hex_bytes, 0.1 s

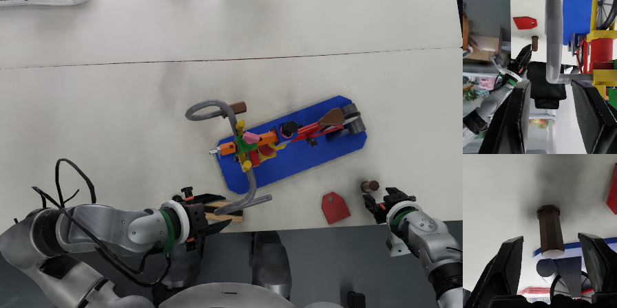R 294 813 36, -13 88 46, -97 -2 -24, 45. L -22 645 2, 71 68 20, -29 2 96, 30. Camera 862, -1 99 15, 100 1 0

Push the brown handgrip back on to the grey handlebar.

7F380E85E81380B7F570B800800800800800800A2E
